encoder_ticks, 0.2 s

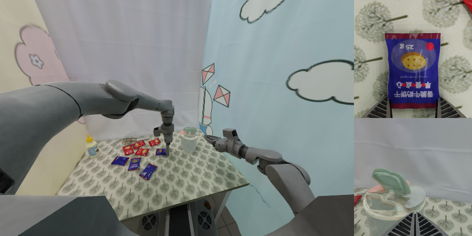R joints -104 -17 15 -135 12 -42 33, 303 -184 177, 84 46 -29, 48 -88 0, 0. L joints -10 6 127 -56 131 -38 55, 333 76 17, 0 0 -100, 100 4 0, 57. Base. Camera -238 28 588, 89 -2 -45, -1 -100 2
865,1859,2219,515,2190,1574,2426,0,1937,2120,3490,1414,3535,1612,2672,57,0,0,2048

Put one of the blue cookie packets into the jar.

865,1859,2219,515,2190,1574,2426,0,1931,2121,3490,1406,3533,1612,2674,55,0,0,2048
